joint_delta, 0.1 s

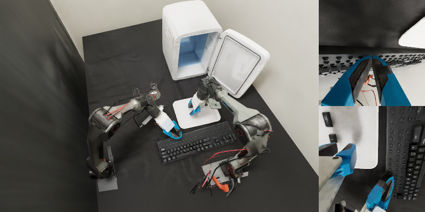R joints 7 98 -75 -1 67 -117, 326 -160 51, 6 1 -100, -99 -16 -6, 30. L joints 35 114 -70 -51 61 93, 173 -76 31, -40 -56 -73, 64 -74 22, 0. Camera -135 26 955, 48 0 -88, -2 -100 -2

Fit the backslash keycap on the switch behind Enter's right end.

R471564419511503473501 L492518504512480495500
